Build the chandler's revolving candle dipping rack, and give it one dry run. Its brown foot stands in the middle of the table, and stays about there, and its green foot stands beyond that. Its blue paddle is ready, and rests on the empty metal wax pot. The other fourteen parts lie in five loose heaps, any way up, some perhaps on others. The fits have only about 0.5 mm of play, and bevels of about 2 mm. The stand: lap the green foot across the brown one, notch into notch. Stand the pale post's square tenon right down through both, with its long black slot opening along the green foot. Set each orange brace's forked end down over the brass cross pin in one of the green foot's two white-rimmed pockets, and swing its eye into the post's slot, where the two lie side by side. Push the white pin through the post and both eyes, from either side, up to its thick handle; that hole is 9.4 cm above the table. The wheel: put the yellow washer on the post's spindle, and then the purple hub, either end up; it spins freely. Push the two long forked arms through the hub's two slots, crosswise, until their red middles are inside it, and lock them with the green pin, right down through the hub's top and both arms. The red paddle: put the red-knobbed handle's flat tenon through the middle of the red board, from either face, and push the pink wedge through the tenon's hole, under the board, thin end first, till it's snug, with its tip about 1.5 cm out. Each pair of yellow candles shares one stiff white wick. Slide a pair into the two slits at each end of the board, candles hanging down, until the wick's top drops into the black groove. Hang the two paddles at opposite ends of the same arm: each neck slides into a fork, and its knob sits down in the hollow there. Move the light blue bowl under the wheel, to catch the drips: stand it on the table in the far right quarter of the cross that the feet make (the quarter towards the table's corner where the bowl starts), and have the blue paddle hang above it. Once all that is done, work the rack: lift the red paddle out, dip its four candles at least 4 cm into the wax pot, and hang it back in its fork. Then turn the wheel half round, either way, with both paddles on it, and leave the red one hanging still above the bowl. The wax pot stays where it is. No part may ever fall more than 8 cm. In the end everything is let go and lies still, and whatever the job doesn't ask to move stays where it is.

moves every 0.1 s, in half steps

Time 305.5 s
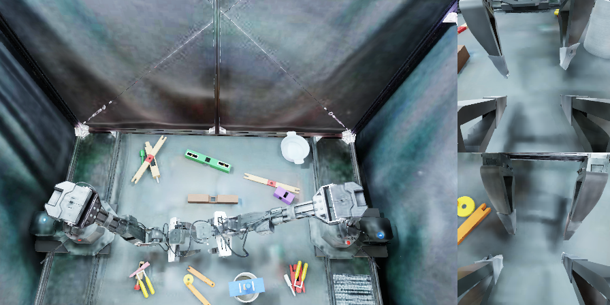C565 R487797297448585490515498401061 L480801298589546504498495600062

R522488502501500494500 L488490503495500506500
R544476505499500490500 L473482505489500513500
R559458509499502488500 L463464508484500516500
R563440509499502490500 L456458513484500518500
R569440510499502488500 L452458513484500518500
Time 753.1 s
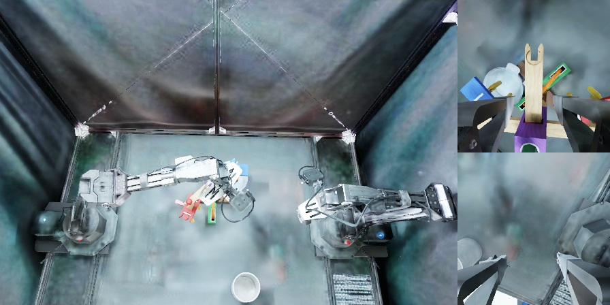C565 R569750309486599501408487464052 L500751330515599503568488572043

hold
L500496498
hold
hold
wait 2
L502508500
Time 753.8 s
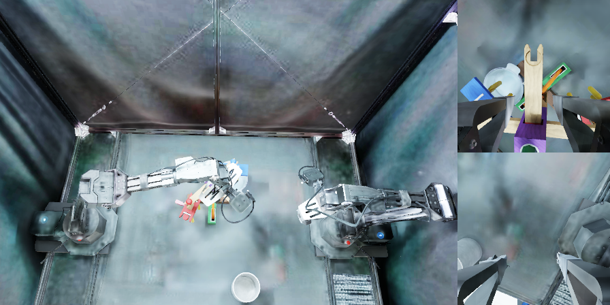C565 R569750309486599501408487464052 L500752330515599504568487572043

L504516500
L504518502
L502510500
L502510500
L502510500
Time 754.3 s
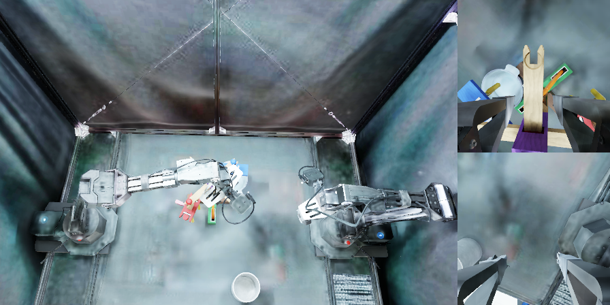C565 R569750309486599501408487464052 L501755330515599504568487572043

L504512500
L502514500
L502512500
L500504500500500500488
L500500500500500500488
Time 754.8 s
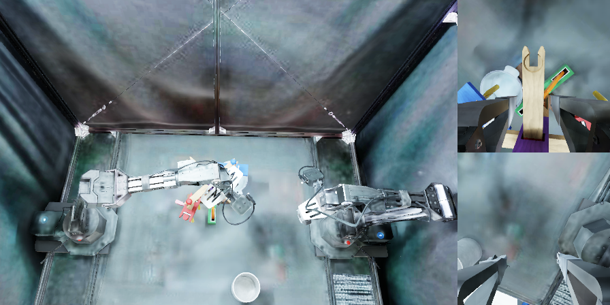C565 R569750309486599501408487464052 L501758330515599504568487572035

L500500500500500500493
hold
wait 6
L502500502500496502500
L504500504500490500500
L509500509498480500500
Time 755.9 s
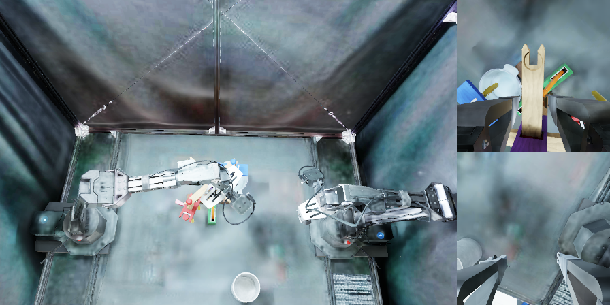C565 R569750309486599501408487464052 L501757330514599504566488574032

L515502514496472498500
L513502513496478498500
L510502515496476498500
L512500521496472498500
L511502523494468499500
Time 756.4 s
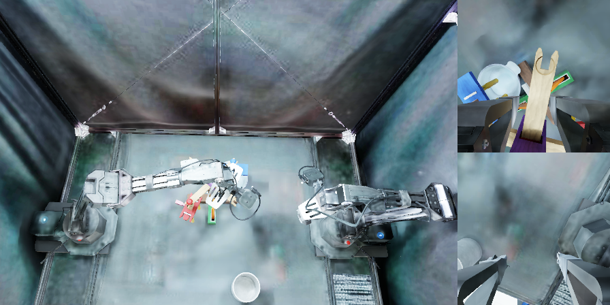C565 R569750309486599501408487464052 L503758331514599504552489585032

L510502519496478500500
L506500515498490500500
L505500511
L503500508
L503500508
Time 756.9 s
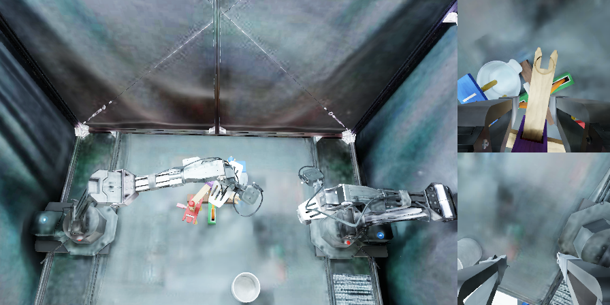C565 R569750309486599501408487464052 L503758332514599504547490588032

L503502510
L501500508
L501500508
L502500504
hold
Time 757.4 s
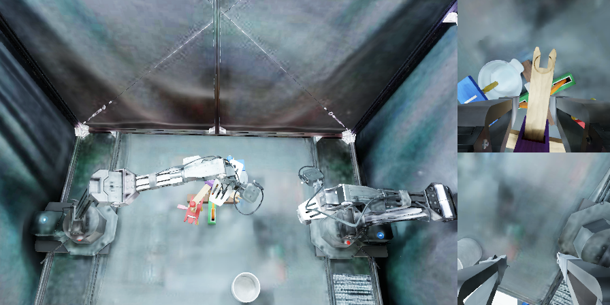C565 R569750309486599501408487464052 L503758333514599504546490588032

hold
hold
hold
L503500508498482498500
L506500517496466498500
L507500523494458497500
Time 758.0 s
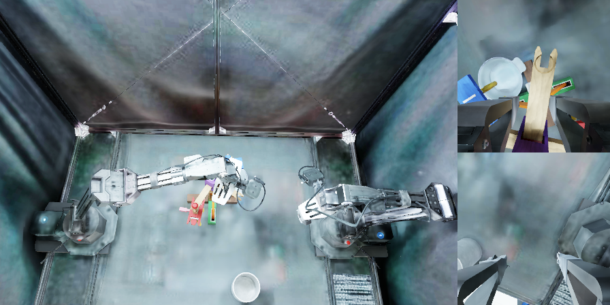C565 R569750309486599501408488464052 L504758335515599504533491594032

L507500525494458499500
L505500525492458499500
L504500523492458497500
L501500524494458497500
L500500522494458499500
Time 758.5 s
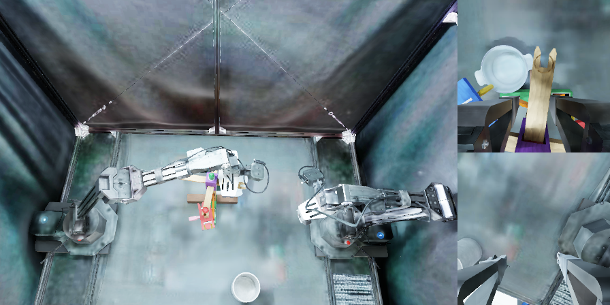C565 R569750309486599501408488464052 L505758340515599504499496600032

L497498524494458499500
L495498526494458497500
L493498523494458497500
L493498523494458497500
L492498521494458497500
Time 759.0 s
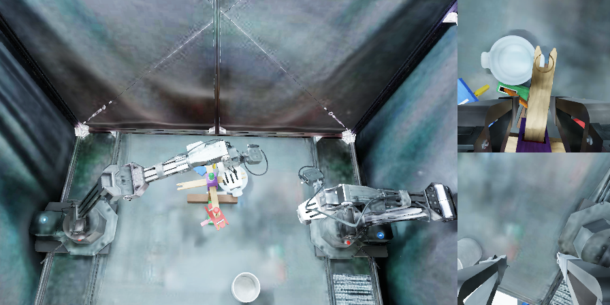C565 R569750309486599501408488464052 L504758345515599504464501593032

L490498521494458497500
L488500519492458499500
L486500519492458499500
L482498518494456499500
L478498518494456499500
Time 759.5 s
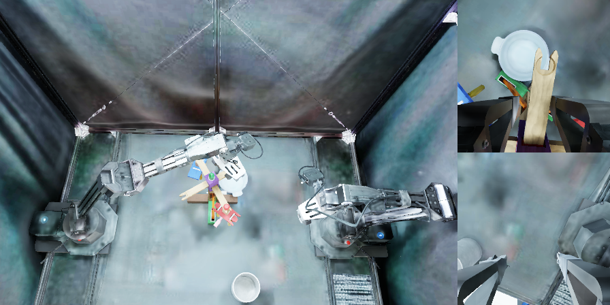C565 R569750309486599501408488464052 L502759350514599503434506575032

L476492517494458497500
L476484515494458495500
L474482513494458495500
L473482511496458496500
L471482509496458496500
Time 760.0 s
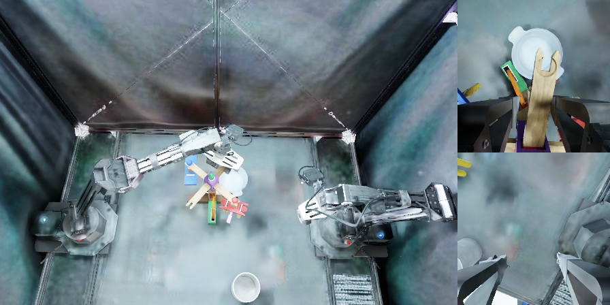C565 R569750309486599501408488464052 L498760353513599503412510547032

L471482509496458496500
L469486507494458497500
L469486507494458497500
L469484505494458495500
L470486503496458496500
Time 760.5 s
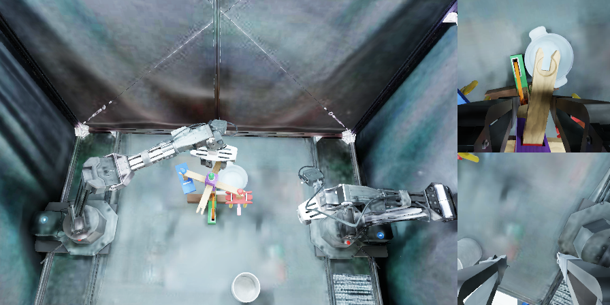C565 R569750309486599501408488464052 L494759355514599503402513513032

L468488496496458498500
L468488496496458498500
L466490496494458497500
L466490496494460497500
L467490492494460497500
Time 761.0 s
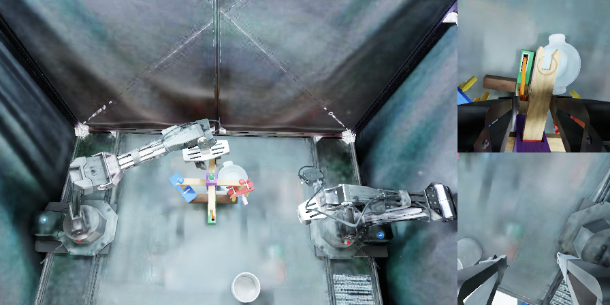C565 R569750309486599501408488464052 L488759355514599503404515477032

L469492490494458497500
L469492487494458497500
L470494485494458499500
L470494483494458499500
L472496483494460499500
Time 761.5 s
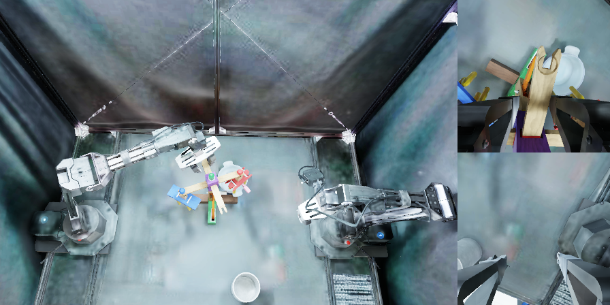C565 R569750309486599501408488464052 L484758353515599503418514444032

L474496481496462500500
L478498481496468500500
L480498480496476500500
L480498482498476500500
L482500480496474500500
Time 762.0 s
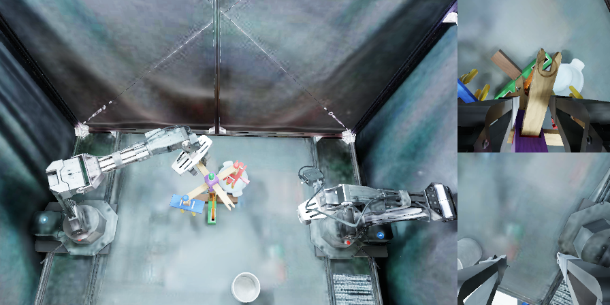C565 R569750309486599501408488464052 L480758351515599504437513424032

L486500480498484502500
L488500481498490502500
L490502481498492502500
L492500483
L494502485
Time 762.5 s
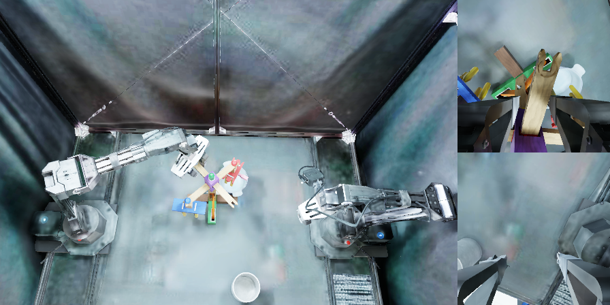C565 R569750309486599501408488464052 L479757351515599504445512417032

L494502485
L494502485
L493502487
L495502489
L497502492
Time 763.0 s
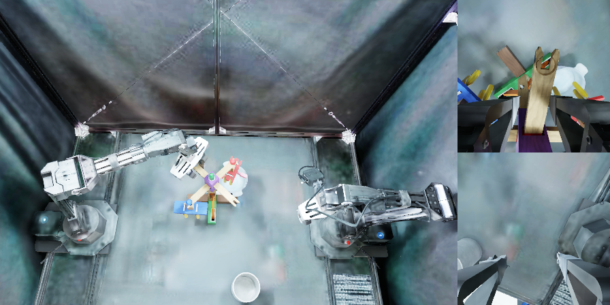C565 R569750309486599501408488464052 L479758349515599504444511418032

hold
hold
hold
hold
L500500500500500500525
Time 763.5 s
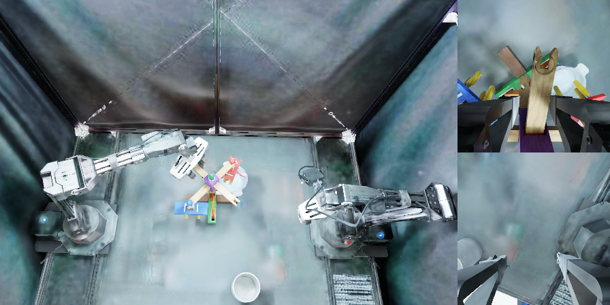C565 R569750309486599501408488464052 L478758349514599503444511418037

L500500500500500500525
L500500500500500500514
hold
hold
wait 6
L498488500
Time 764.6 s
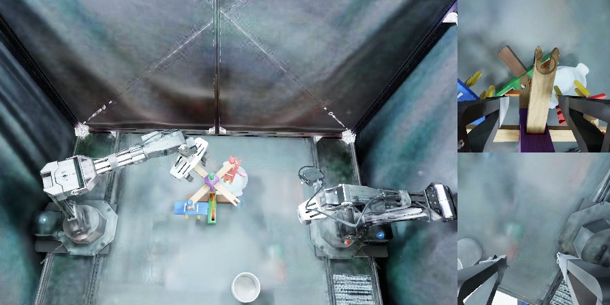C565 R569750309486599501408488464052 L478758349514599503444511418056

L496476502
L492458499502502498500
L491444495502506496500
L479446486504518496500
L468458476504530498500
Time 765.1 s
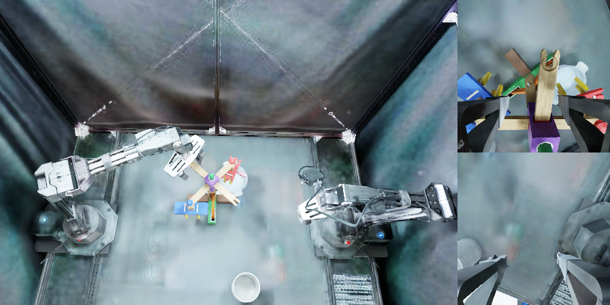C565 R569750309486599501408488464052 L474750347514599504439512422056

L460472465506540499500
L450490458506542501500
L447502454504544502500
L443508451504544500500
L441514451506544501500
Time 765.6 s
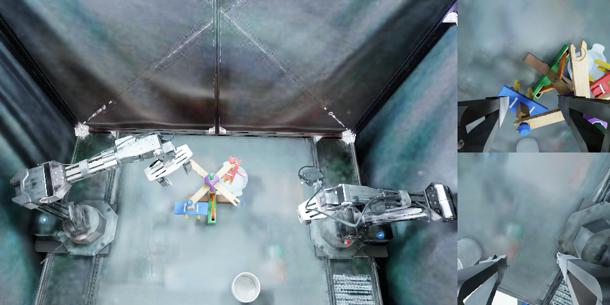C565 R569750309486599501408488464052 L462747337515599503417514446056

L439518449506544503500
L462514466504530502500
L461518468504528502500
L452524462504534502500
L463520470502528502500
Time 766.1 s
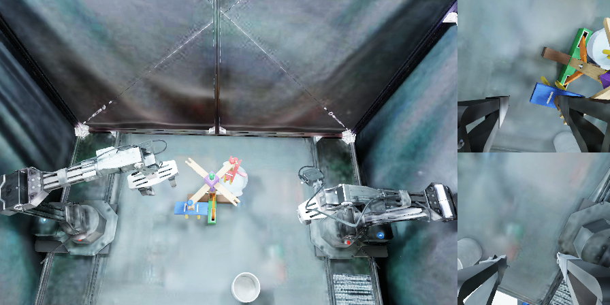C565 R569750309486599501408488464052 L451749328516599502406516469056

L461522468504530502500
L454528463504534504500
L465522470504528502500
L461526468504530504500
L454532463504536504500
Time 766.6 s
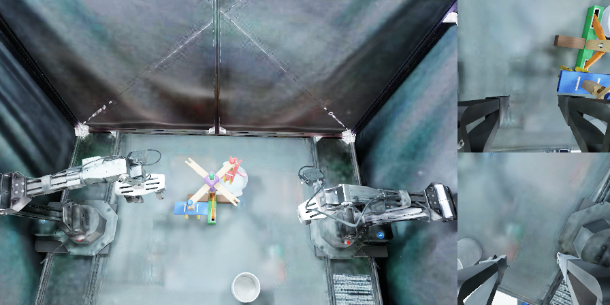C565 R569750309486599501408488464052 L441753321516599501402516492056

L467526470504528504500
L465530470504530502500
L461536469504534504500
L469530474504528504500
L474530477504524504500
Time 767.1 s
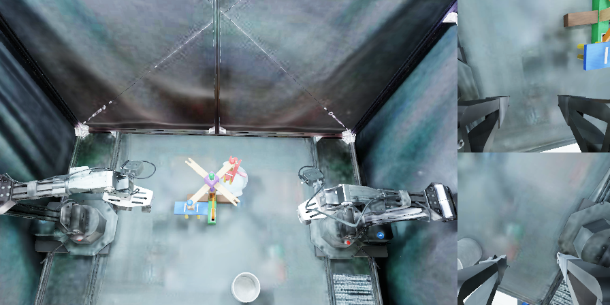C565 R569750309486599501408488464052 L432757314516599500402516513056

L478530481504524504500
L480530484504524504500
L483528486502520504500
L491522491502514504500
L493520491502512504500
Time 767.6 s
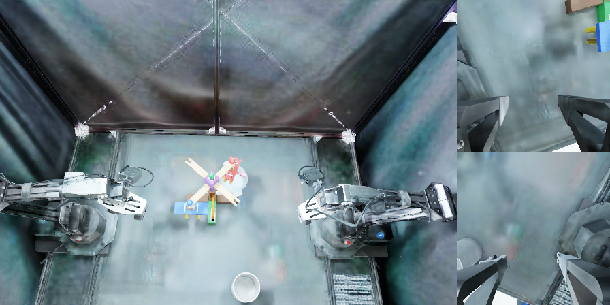C565 R569750309486599501408488464052 L427761311516599500405516526056

L495520491502512504500
L493520491501512506500
L495520493501512506500
L493522493501512506500
L496518496502510504500
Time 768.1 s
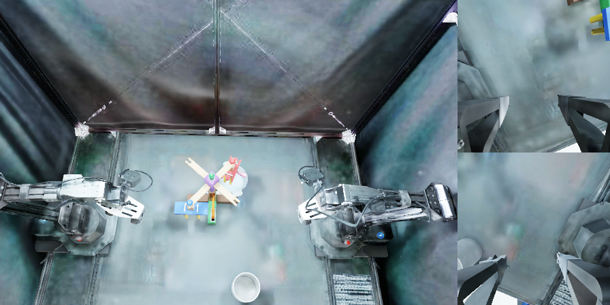C565 R569750309486599501408488464052 L425763309516599499407515533056

L500514496502506504500
L502512500502504504500
L504512500502504504500
L504512500
L504512500499502506500
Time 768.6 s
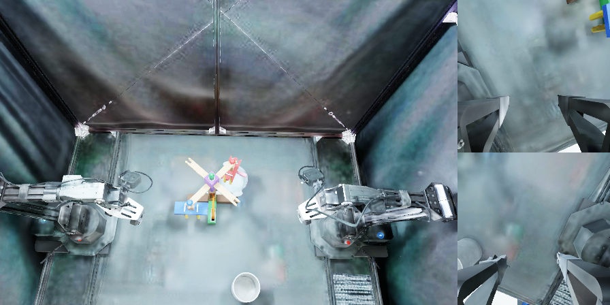C565 R569750309486599501408488464052 L425764309516599500407515535056

L502508500
L502506500
hold
hold
hold
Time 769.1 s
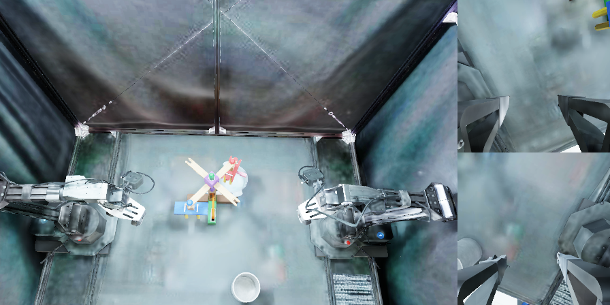C565 R569750309486599501408488464052 L425765308514599499408513536056

hold
hold
hold
hold
hold
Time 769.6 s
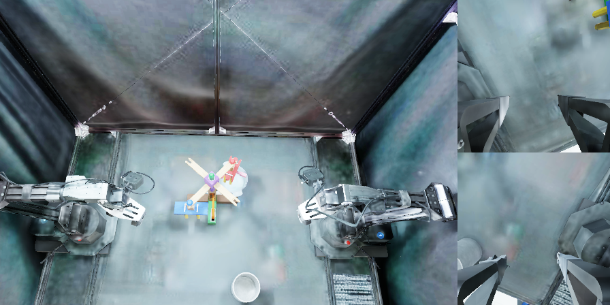C565 R569750309486599501408488464052 L425765308514599499408513536056

hold
hold
hold
hold
hold
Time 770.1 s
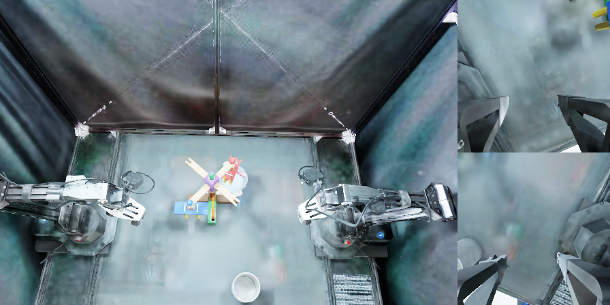C565 R569750309486599501408488464052 L425765308514599499407513536056

done
